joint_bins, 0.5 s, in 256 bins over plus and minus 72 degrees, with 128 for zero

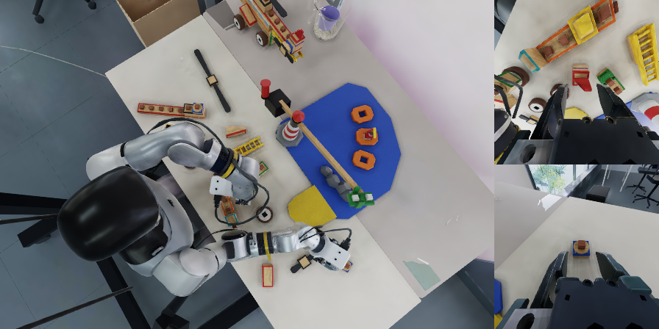R joints -35 -9 -40 20 11 29 -47, 311 -400 31, 26 -83 -49, -95 -30 0, 42. L joints -125 -1 -118 31 8 -59 -29, 215 -69 82, 0 0 -100, 73 68 1, 44. Camera 177 -135 900, 11 15 -98, 78 -63 0

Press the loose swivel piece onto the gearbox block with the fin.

122 119 126 154 128 114 134 136 138 123 125 131 135 135 131 137
